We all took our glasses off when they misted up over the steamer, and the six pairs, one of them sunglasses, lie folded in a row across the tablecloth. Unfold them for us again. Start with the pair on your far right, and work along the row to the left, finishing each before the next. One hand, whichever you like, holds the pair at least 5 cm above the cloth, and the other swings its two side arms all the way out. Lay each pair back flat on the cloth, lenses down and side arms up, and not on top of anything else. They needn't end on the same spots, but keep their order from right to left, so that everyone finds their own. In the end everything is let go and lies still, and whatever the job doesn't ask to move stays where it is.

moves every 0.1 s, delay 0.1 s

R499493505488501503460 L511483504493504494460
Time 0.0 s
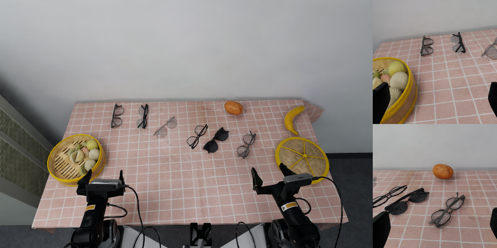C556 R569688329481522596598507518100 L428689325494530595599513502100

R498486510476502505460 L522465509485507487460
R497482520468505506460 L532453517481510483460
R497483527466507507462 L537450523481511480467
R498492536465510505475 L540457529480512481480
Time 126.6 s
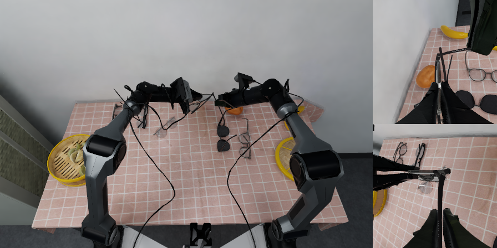C556 R527671386434567534575558532006 L513671395588539527520520404004

R502490503504500501500 L492505505504500503497
R502490503503500501500 L492505504504500503497
R502490503503500501500 L492505504504499503497
R502489503503500501500 L492505505503499503497
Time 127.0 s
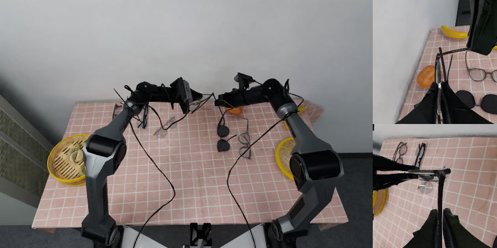C556 R527671386434567534575558532006 L513671395588539527520521404004

R502489503504501501500 L492505505503499503497
R502490504504501501500 L492505505503499503497
R502490504503501501500 L492505504503499503497
R502490504503501501500 L492505504503499503497
R502490504504501501500 L492505505503499503497
R502490504504501501500 L492506505503499503497
R502490504503501501500 L492505504503499503497
R502490503503501501500 L492505504503499503497
R502490503504501501500 L492505505503499503497
R502490504504501501500 L492506505503499503497
R502490504503501501500 L492505504503499503497
R502490504503501501500 L492505505503499503497
R502490503504501501500 L492506505503499503497
R502490503504501501500 L492505504503499503497
R518475504506504501527 L492501507494495499497
R534461504509508501527 L492498510485490494497
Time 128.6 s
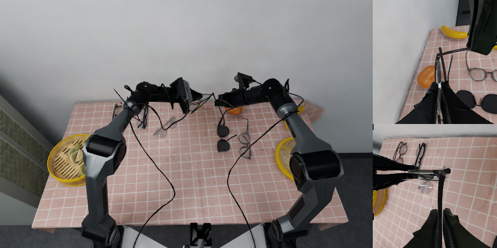C556 R528670386434567535575558532011 L513671395588539527520521404004

R542452506511510501516 L492493511477487489497
R538451503511509501500 L496489511473486486497
R529465499509508500500 L498486511472485485497
R522478495508508499500 L498485512472486484497
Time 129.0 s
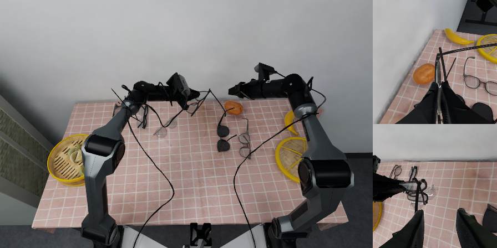C556 R543658390440562550579554529032 L511669397588537529533496406004

R509489493508508498500 L498485512472486483497
R499496493508508498500 L497485513472486483497
R481495499509509497500 L497485512472487483497
R465493503510508496500 L496485513472487483497
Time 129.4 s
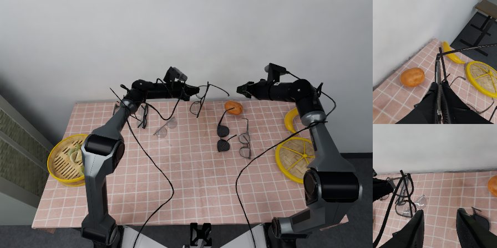C556 R548655389447560561584549525032 L510665400590532531542462418004

R452491505510508496500 L496485513472488483497
R446492505510507495500 L496485513472488482497
R444495500510507495500 L495485513472488482497
R445498496509506495500 L495485512472489482497
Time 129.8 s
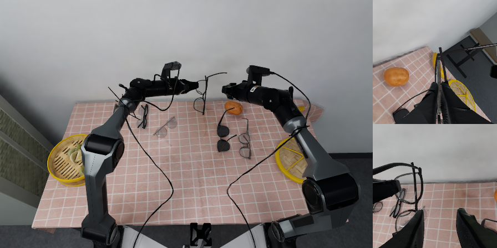C556 R534655390457557570589540522032 L509661402591526534542431440004

R462499496507504497500 L496489511482492487497
R479499498504502499500 L497493509491495493497
R491498499 L498496506498497497497
R493498498 L498497506499497498497
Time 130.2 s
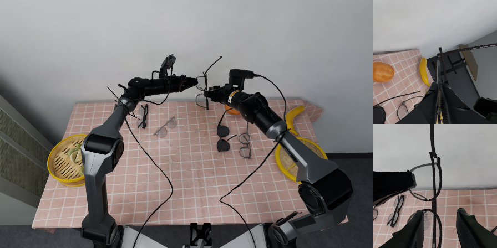C556 R524655389464554576592533520032 L509659404591521536536416458004

R493498498 L498497505
R492498498 L498497505
R492498498 L499498505
R492498498 L498498505
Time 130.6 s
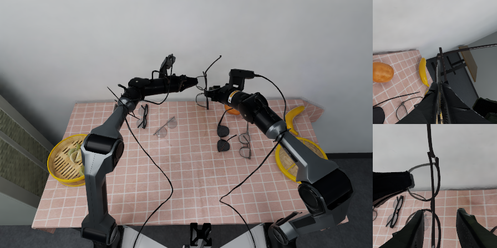C556 R524655389465554576592533519032 L509659404591521536536416459004

R492498498 L498498505
R492498498 L499498504
R492498498 L499497504
R492498498 L498498505
R492498498 L499498504
R492498498 L499498504
R493498498 L498498504
R496498499 L499498504
R498499499 L499498504
L499498504
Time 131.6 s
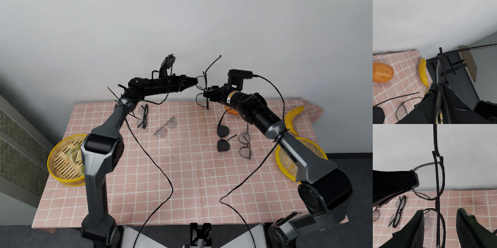C556 R523655389464554576592534520032 L509659404591521536536416459004

L499498504
L499498504
L499498503
L499499502
hold
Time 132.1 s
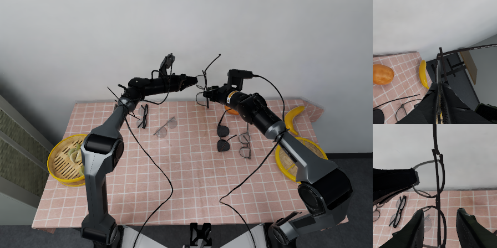C556 R523655389464554576592534520032 L508658405590520538536416460004

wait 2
R498503504494498499500
R497506508488496498500
R495509510483494498500
R496512510480493497500
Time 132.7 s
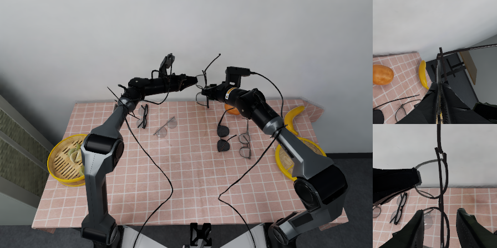C556 R521655391462558572592534521032 L508658405590520538535416460004

R493518512482494497500
R490523514485494497500
R491521512490496498500
R494515508495498499500
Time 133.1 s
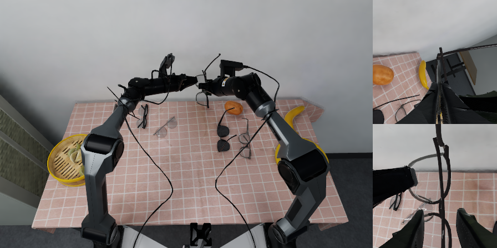C556 R518661396461571558592535520032 L508658405590520538535416460004

R496509505
R497505505
R497502504
R498499503
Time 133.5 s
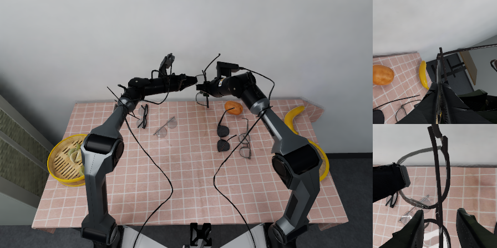C556 R517665397461574555592534519032 L508658406590520538536416460004

R499499502
R500499502 L501499499
R500499502500500501474 L501499499
R499499502500500501474 L501499499
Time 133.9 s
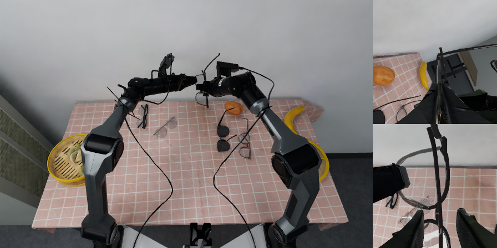C556 R517665398461573555592534519026 L508658406590520538536416460004

R499499501500499501487 L501499499
L501499499
L501499499
L501499499
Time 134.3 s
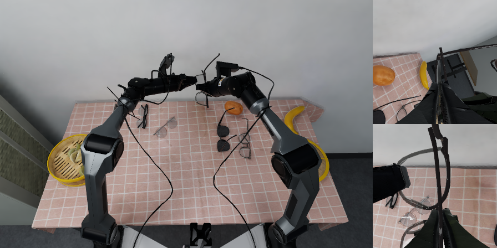C556 R517665398461573555592534520004 L508658406590520538536416460004

R504489494502502502500 L501500499498501500497
R508480488505503503500 L500501499496500500497
R511475481508505503500 L499502499495500499497
R513473478509505503500 L497505501494499500497
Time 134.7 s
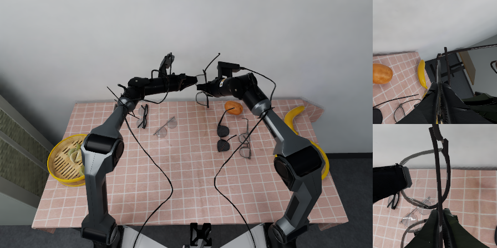C556 R518663396460571558591535520004 L508658405591520537534414462004

R512475475509506502500 L495506503495498501497
R512477474510505502500 L493507505495497501497
R510481471509505502500 L491509508496496502497
R509485469508505502500 L489509510496495502497
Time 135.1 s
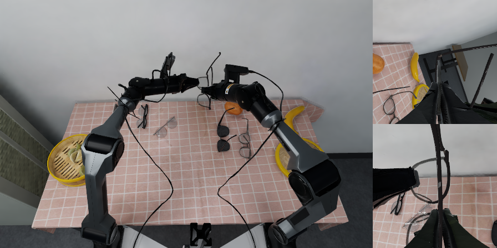C556 R521656390462563567592535519004 L510658402593520532530410468004

R506491477505504502500 L489508511497495502497
R504496478505504502500 L488508512497494502497
R503499478505504502500 L487508513496494502497
R503500478505504502500 L487508513496493502497
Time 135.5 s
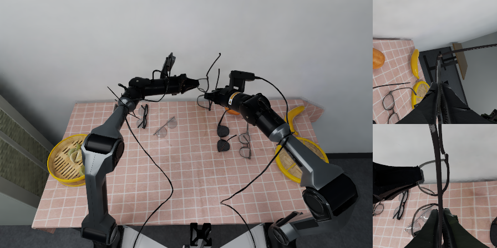C556 R523653383464556574592535518004 L510659402593522531531409471004

R502500480508505503500 L486508513495493501497
R501501483509506503500 L486507514494493500497
R500502485510507503500 L486507514494493500497
R500502490507505502500 L487506513495493500497
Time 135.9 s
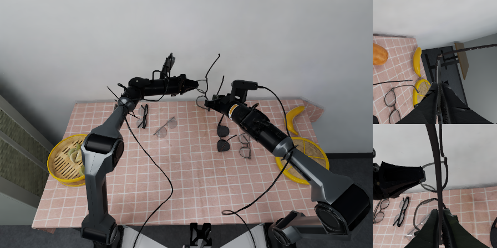C556 R524652378467547582592535517004 L509661402592524531532409475004

R501502491507505503500 L488505512495494500497
R501501491509505502500 L489504511494494499497
R501502490510506503500 L489504511493494499497
R501501492509505502500 L489503510495494499497
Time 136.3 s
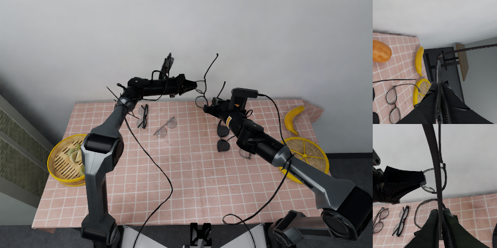C556 R524653375470538588592535516004 L508662403591526531533408480004

R502500494505504502500 L491501509496494499497
R503500496502503502500 L492500508498495499497
R503500497 L493500508498495499497
R502500498 L493500508498495499497
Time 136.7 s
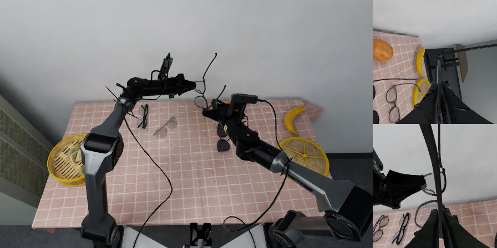C556 R523653374472532590592536516004 L507663403591526532533407483004

R502500497 L493500508498495499497
R502500497 L493500508498495499497
R502499497 L493500508498495499497
R502499498 L493500508498495499497
R502499498 L493500508498496499497
R502499498 L493500508498496500497
R502499498 L494499507499496500497
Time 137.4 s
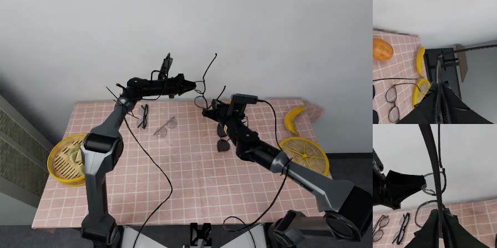C556 R523653374472532590592536516004 L507663403591526532532407484004

R502499497 L494499507499496500497
R502499498 L494499507499496500497
R502499498 L494499507499496500497
R502499497 L494499508499496500497
R502499498 L494499507499496500497
R502499498 L494499507499496500497
R502499497 L494499507500496500497
R502499497 L494499507500496500497
R502499498 L494500507500496500497
R502499498 L494500507500496500497
R502499498 L494499507500497500497
R502499498 L494499508500497500497
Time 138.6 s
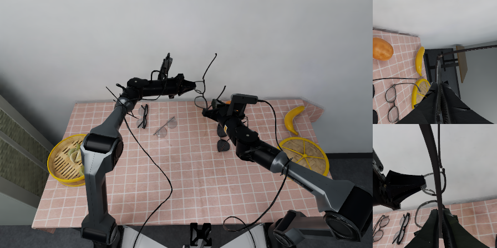C556 R523653374472532590592536516004 L507663403591526532532407484004

R502499498 L494499507500497500497
R502499498 L494499507500497500497
R502499498500500500496 L494499508500497500523
R501499498 L494499508500496500523
R501498499 L495499506500497500516
R502498501 L502500498
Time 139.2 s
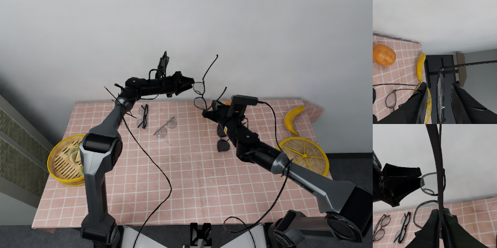C556 R523653373471532590591537516003 L504663407589526538532406488025

R502498502 L506500492501505501500
R502498502501501499507 L507500492502505501500
R502498502 L507501492502505501500
R502498502 L497498488502505502500
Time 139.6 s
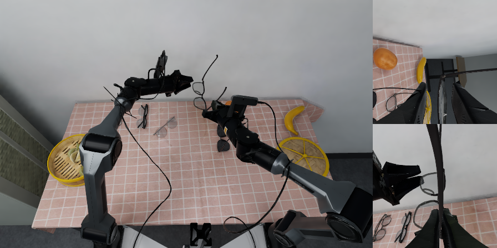C556 R523653373471532590591538516003 L503663408588526539532406489026

R503499503 L487496484502505502500
R504499503 L479494480502505502500
R504498503 L476492477503506502500
R487515494495493496500 L484477467507504505500
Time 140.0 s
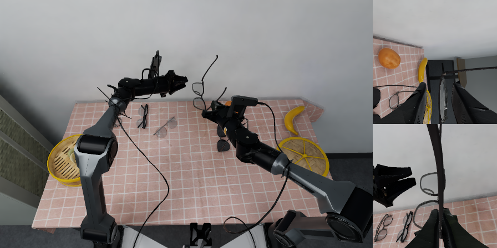C556 R523654373471533590591539515004 L496662406588526541533406490026

R471532484489485495500 L492463457510503508500
R456541474485478496500 L495455449514501510500
R446544468484474498500 L495455446515500511500
R441535465488472501500 L492465444514498512500
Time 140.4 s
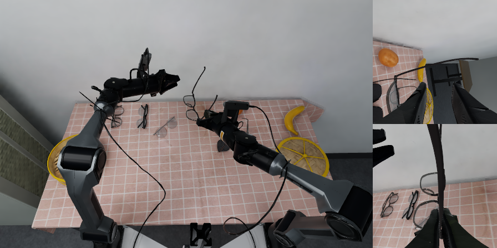C556 R514662367460544580589539524004 L490648395585527546538409483026

R439526463491471505500 L490474443514496514500
R441512468497474510500 L484492442512494516500
R443501474502478515500 L479505442510492517500
R457492488506486515500 L475525447507491519500
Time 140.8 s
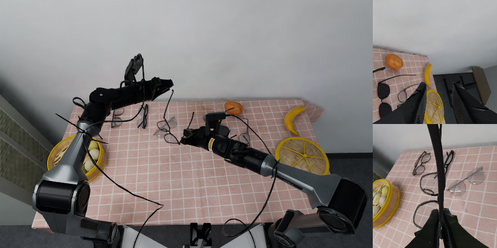C556 R496671354436549559576548543004 L484638378576529557551418475026

R473490497508494511500 L485524465504495514500
R480488505510499511500 L484531469503496515500
R492492517513508508500 L491523479502499511500
R502495528515515506500 L496515485502501508500
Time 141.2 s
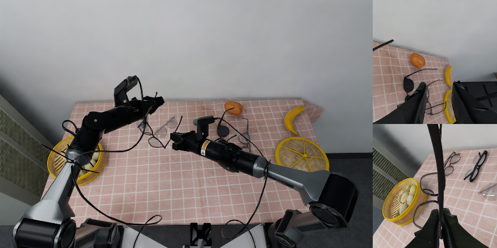C556 R486670350424536555565555553004 L477644366565536567564427477026

R521508538515524497500 L502507491501503505500
R536519543513530491500 L505505493501504504500
R548533538509532482500 L506505494501504504500
R556542532505532477500 L506506494500504504500
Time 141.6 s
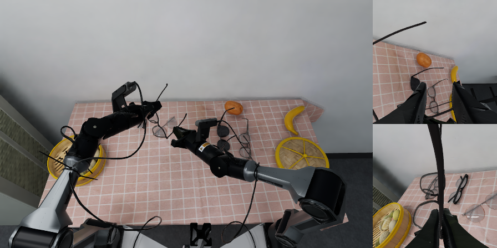C556 R490673359440529574576548543004 L475646364563537568566428478026

R559548521500529472500 L506505493500504504500
R561551513497526470500 L505505493500505504500
R560554504494523470500 L505505493501505504500
R558555498492521470500 L505505494501505504500
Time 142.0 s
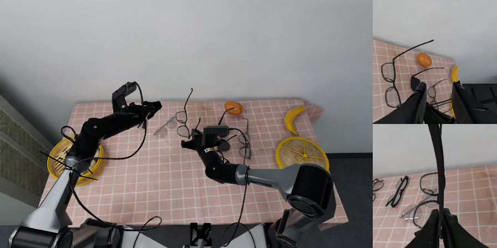C556 R508688365474541587595525517004 L476646364563537568566428478026

R543553497494515477500 L506505493500505504500
R528550499496509484500 L507505493500505504500
R515540500499504492500 L506505493500505503500
R508530502500502496500 L506505493500504504500
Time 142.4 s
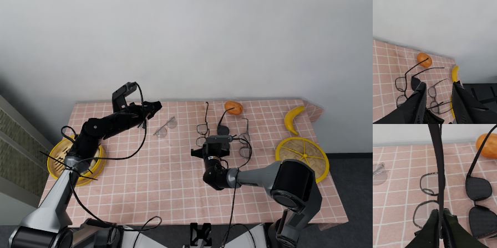C556 R521706363497551586600503501004 L476646364563537568567429478026

R504515503502500497500 L506505494500504504500
R503506504502500497500 L505504494500504503500
R503501505502500497500 L505504494501504504500
R504499505502500497500 L505504494501505504500
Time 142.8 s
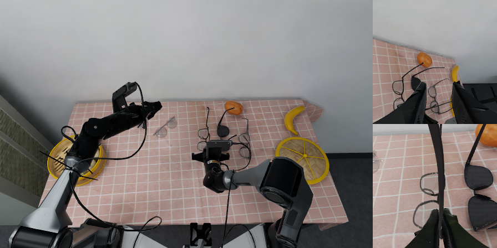C556 R521712362498552585600503501004 L476646364563538568567429478026

R504499505502501497500 L505504494500504503500
R504500504502501497500 L505504494500505504500
R504500504502501497500 L506504493500505503500
R504499505502501497500 L506504493500505503500
R504499505502500497500 L507504493500505504500
R504499505502500497500 L507504493500505504500
R504500504502501497500 L506504493500505503500
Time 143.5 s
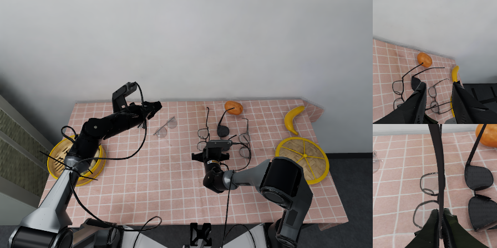C556 R521712363497552586600503501004 L476646364563538568567429478026

R504500504502501497500 L505504494501505503500
R504500504502501497500 L506504494501505504500
R504499504502501497500 L507504493500505504500
R504499504502501497500 L506505493500505504500
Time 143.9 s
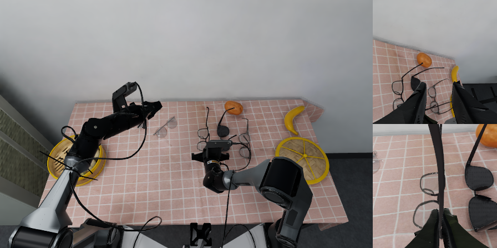C556 R521712363497552586600503501004 L476646364563537568567429478026

R504500505502501497500 L505505494500504504500
R504500505502501497500 L505504494500504504500
R504500504502501497500 L505504494500504503500
R504499504502501497500 L505504494501505503500
R504499505502500497500 L506504494501505504500
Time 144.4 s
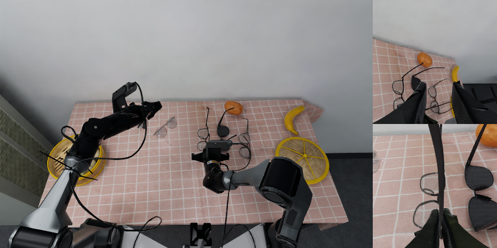C556 R521712362498552586600503501004 L476646364563538568567429478026

R504499505502500497500 L506504493501505504500
R505499504502501497500 L506505493500505504500
R505499504501501497500 L505505494500504504500
R505499505501501497500 L505505494500504504500
